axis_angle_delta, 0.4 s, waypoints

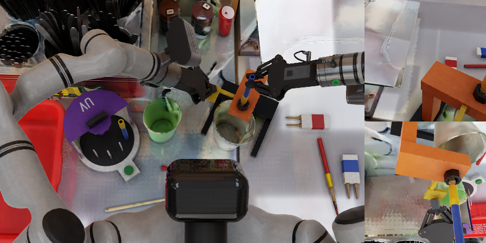R 333 -105 326, 12 84 -53, -99 14 0, 11. L 368 -32 202, 9 -64 -76, -99 -14 0, 0. Camera -62 38 1220, 33 0 -95, -1 -100 0

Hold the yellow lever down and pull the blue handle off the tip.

right position: 0.0 -0.1 -0.5; rotation: -0.41 0.86 -0.30 0.3; gripper: 0.0
left position: 0.0 0.0 0.0; rotation: -0.31 -0.88 -0.36 0.6
